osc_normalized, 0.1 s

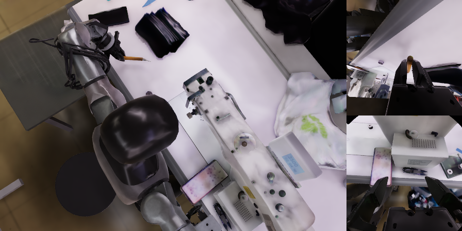R 76 -264 93, 67 6 -74, 8 -100 0, 81. L 118 354 41, 27 -37 -89, 57 80 -16, 11. Camera 55 -92 1051, 10 16 -98, 85 -53 0

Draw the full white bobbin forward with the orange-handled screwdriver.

[0.000, 0.000, 0.000, 0.000, 0.000, 0.000, -1.00, -0.002, -0.027, 0.005, -0.035, 0.017, 0.023, 1.00]
